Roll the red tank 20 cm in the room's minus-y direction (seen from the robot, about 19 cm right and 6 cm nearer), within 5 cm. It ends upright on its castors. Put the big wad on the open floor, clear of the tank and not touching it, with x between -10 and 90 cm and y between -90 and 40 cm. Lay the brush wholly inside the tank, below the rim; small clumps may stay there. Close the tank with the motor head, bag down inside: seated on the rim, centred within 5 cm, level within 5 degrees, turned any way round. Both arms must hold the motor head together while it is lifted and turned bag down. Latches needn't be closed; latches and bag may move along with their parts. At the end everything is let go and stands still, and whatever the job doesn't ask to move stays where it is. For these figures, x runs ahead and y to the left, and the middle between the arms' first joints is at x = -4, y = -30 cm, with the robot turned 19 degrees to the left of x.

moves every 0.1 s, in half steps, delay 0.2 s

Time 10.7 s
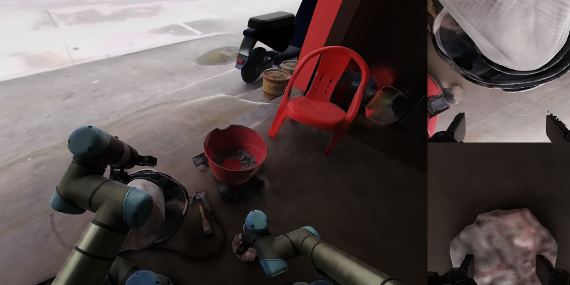C546 R541742315500600500429500430070 L432644361502588547400501503087

R493414503501484502518
R485438507504470502506
R469470509506442501500
R460482511508428501500
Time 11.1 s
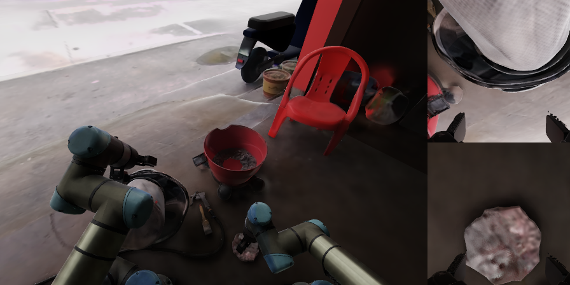C546 R541727315500600500432500427088 L432644361502588547400501503087

R453496512510412500500
R453500515510410500500
R452502513512408496500
R452502513511408494500
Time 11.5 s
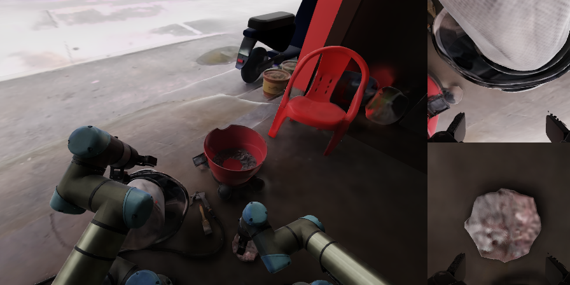C546 R534724318498600505471505404088 L432644361502588547400501503087

R449504513512408493500
R450504514512408493500
R450506514514410492500
R450506514515410490500
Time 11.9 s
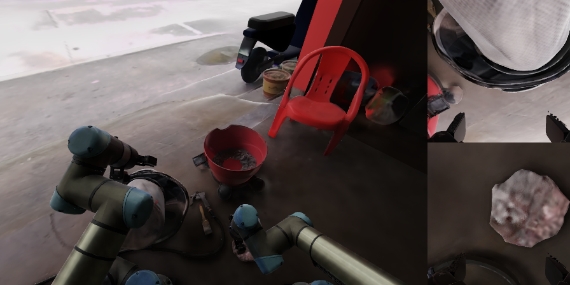C546 R525724320497599511529512405088 L432644361502588547400501503087

R447508514517410489500
R447508514517408486500
R447510514517410486500
R447510514517410483500
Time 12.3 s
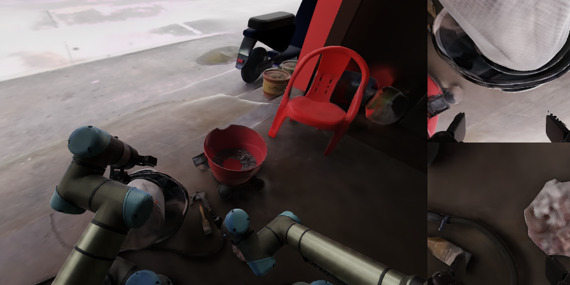C546 R515725323494598519576516437088 L432644361502588547400501503087

R449512516519412482500
R447510517521410481500
R449516520519418482500
R452520520517426483500
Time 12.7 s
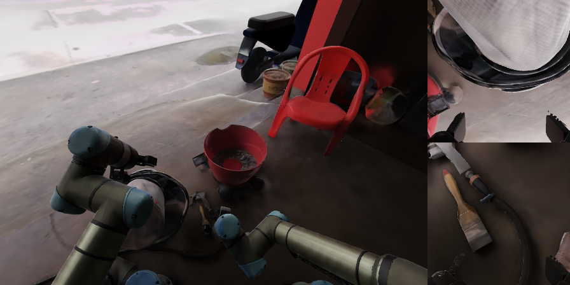C546 R506727325492596526599511489088 L432644361502588547400501503087

R465528523513452487500
R475532523508470491500
R488522517502490496500
R495512507
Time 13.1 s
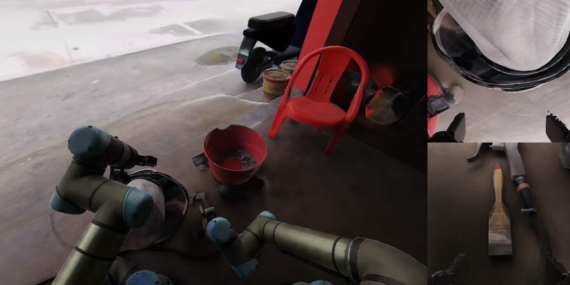C546 R498730329489594532595501530088 L432644361502588547400501503087

hold
hold
hold
R494508518500500500469
R486516534500500500469
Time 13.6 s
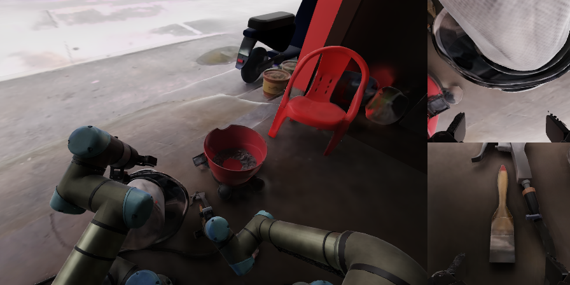C546 R497732331489594532594500534088 L432644361502588547400501503087

R479528553500500500469
R478536556500502500484
R485540543
R492540525
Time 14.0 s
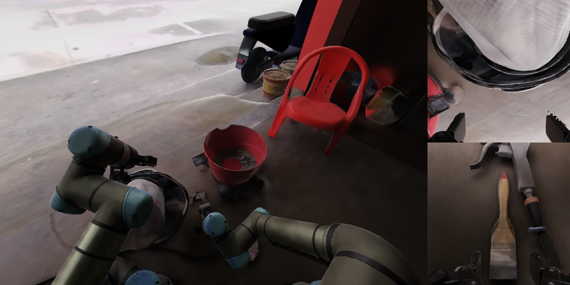C546 R494736337489594532594500533057 L432644361502588547400501503087

R498538507
R498538501
R500522500500500500460
R502510499500500500460
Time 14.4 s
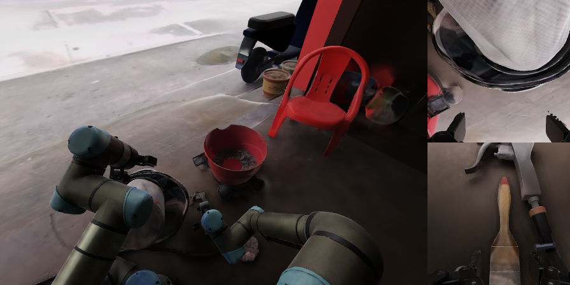C546 R492742341489594532595500533056 L432644361502588547400501503087

R502502499500500500460
R502502499500500500460
R500500500500500500465
R500500500500500500465
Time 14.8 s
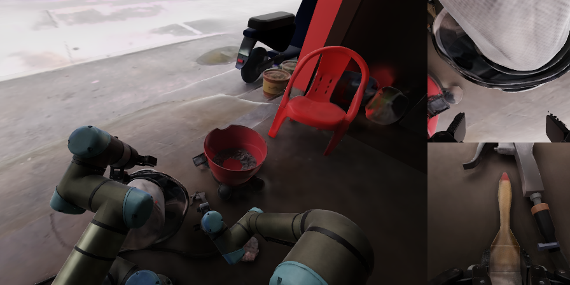C546 R492744341489594532595500533036 L432644361502588547400501503087

R500502500500500500465
R502502499
hold
hold
hold
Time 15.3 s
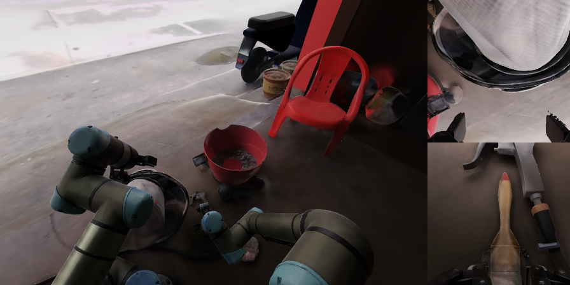C546 R492744341489594532595500533036 L432644361502588547400501503087

R502500499
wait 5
R500478500
R500456500
R498422504
R496406508503498500490
R500378523504490499490
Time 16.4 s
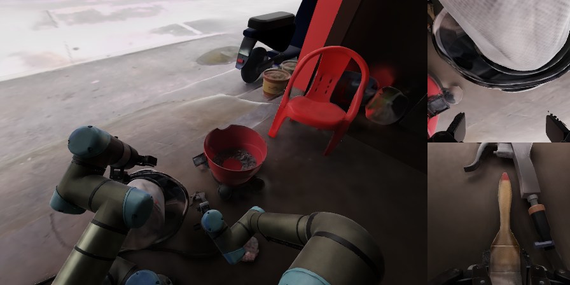C546 R493740341489594532595500532036 L432644361502588547400501503087

R506364536506484498490
R514352556507476497490
R519356565509472495490
R523358574512468496490
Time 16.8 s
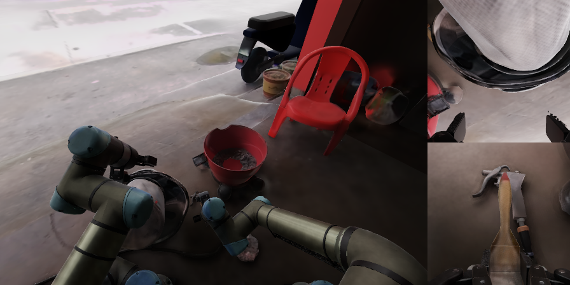C546 R494716346488594533592498540036 L432644361502588547400501503087

R526360574512466496490
R528364580512468496490
R532366585511468494490
R538380595509470492490
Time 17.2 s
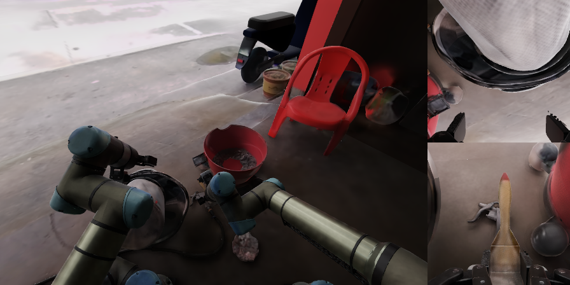C546 R498695357484592536583492556035 L432644361502588547400501503087

R544388603508472491490
R554414618504476489490
R559434627498478488490
R568468635493480488490
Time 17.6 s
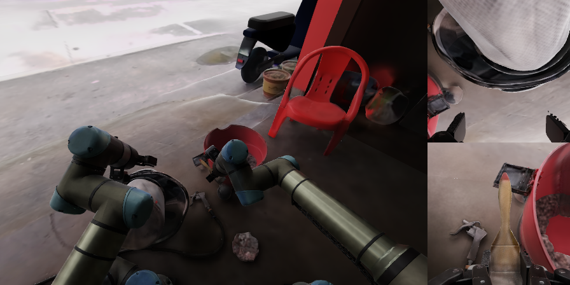C546 R505674374482591537571485569035 L432644361502588547400501503087

R572488634489482486490
R578518632486484486490
R577530631484486487490
R578544629484486490490
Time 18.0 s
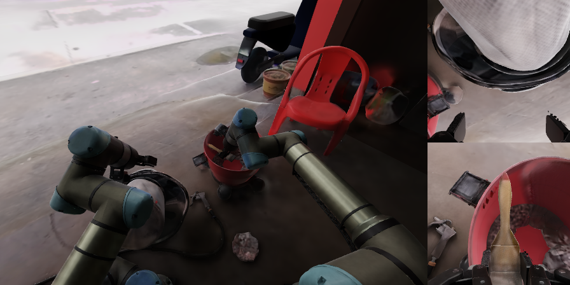C546 R518668398486594531560484578035 L432644361502588547400501503087

R577546628485486491490
R571566610489486496490
R560584593490488498490
R539600558498492501490
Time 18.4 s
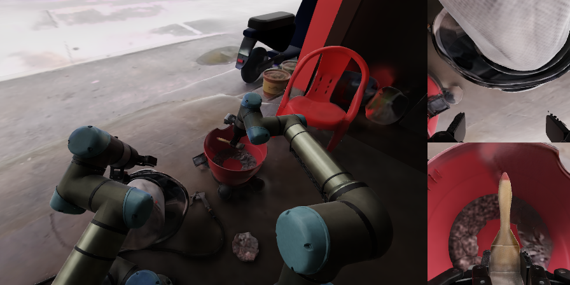C546 R532676421490597520552488585035 L432644361502588547400501503087

R524602540505496503490
R519604523515498509490
R523604528520498512490
R523600528521498514490
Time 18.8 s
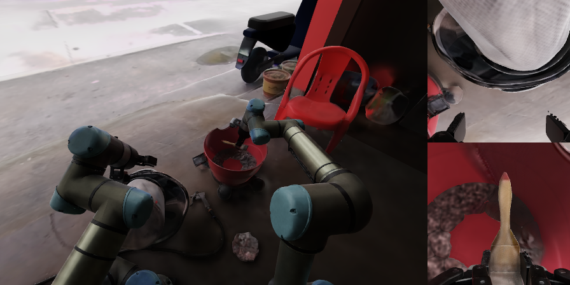C546 R539696432487597520548488587035 L432644361502588547400501503087

R520596525520498512490
R514576517512498508490
R508560509508498504490
R502544506
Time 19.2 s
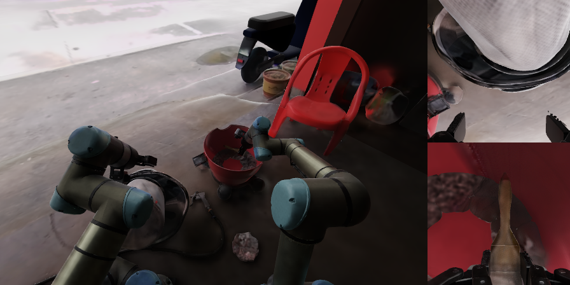C546 R543713436480593531548482586035 L432644361502588547400501503087

R500542503
R501526502500500500522
R500512500500500500522
R501500502500500500522
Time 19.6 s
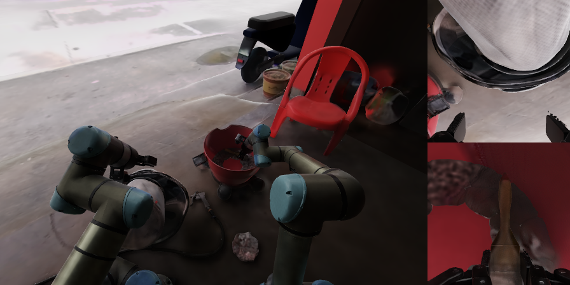C546 R543719436479592532548481586035 L432644361502588547400501503087

R498500501500500500517
R498500501500500500505
hold
hold
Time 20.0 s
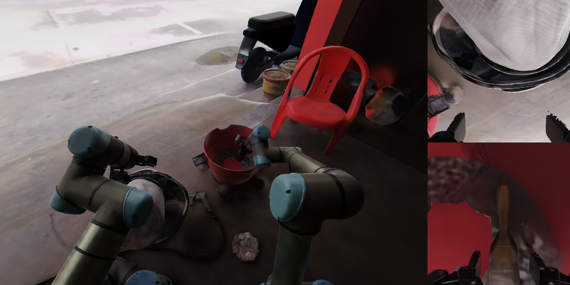C546 R543720436479592532548481586057 L432644361502588547400501503087

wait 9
R502478499 L490512513491498502474
R500456497 L482524525481494505474
R500422477489502493500 L462548549465490508475
R500406459479502486500 L452562562455488508490
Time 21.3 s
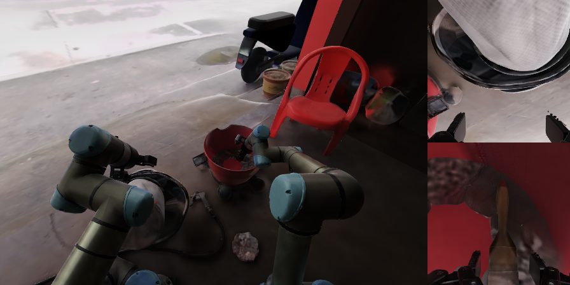C546 R543719436479592532548481586057 L431645362501589545400500502080

R499394434468502479500 L437578579445488505500
R500396426464502478500 L434582584443490502500
R510402420464504478500 L428590586443490497500
R521410421468504479500 L428594583443492492500
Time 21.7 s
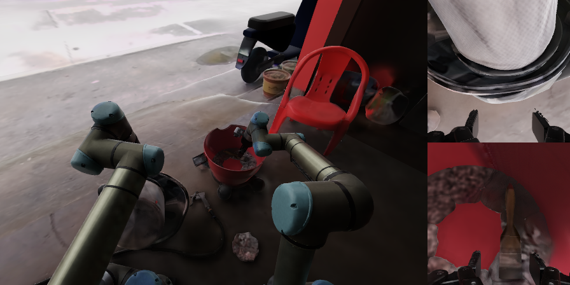C546 R543703428488597519548489587057 L423657374495598518400496496062

R551440426479502486500 L431608571442488482500
R570462434488500492500 L436618561441484478500
R583486444 L447622543445476473500
R580494449 L458616534449472472500
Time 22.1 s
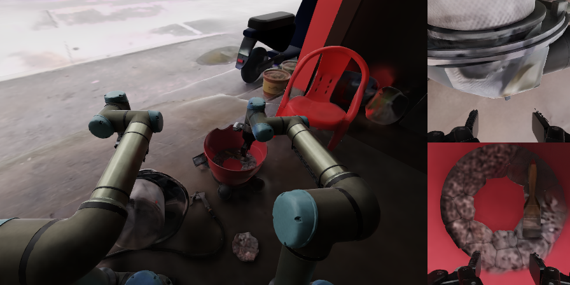C546 R548689415499600501549500587057 L410674388502598481400500490062

R562498463 L471590518461476477500
R547498472 L480566513473482483500
R533498481 L491530505487492493500
R535500480 L497512503495496497500
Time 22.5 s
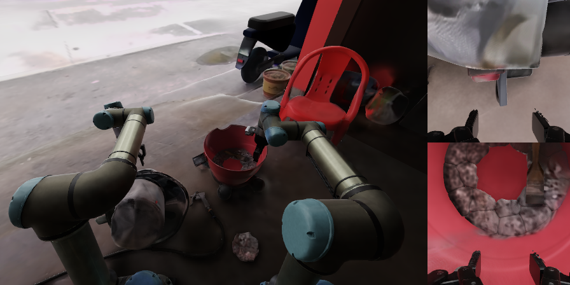C546 R561688407500600500549500587057 L403693393521587456404510474062

R542498476 L500500500
R551498471
R565498463
R573498457
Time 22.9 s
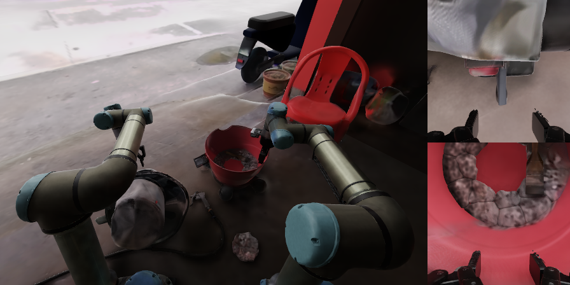C546 R568688403500600500549500587057 L402696394525585453405512471062

R580498453
R580498453
R580500453
R580500453
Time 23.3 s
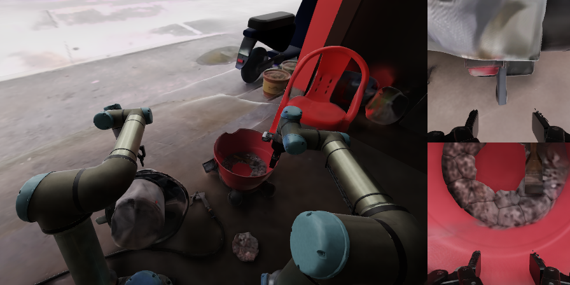C546 R581688396500600500549500587057 L402696394525585453405511471062

R579500455
R579498455
R570498459
R559498465
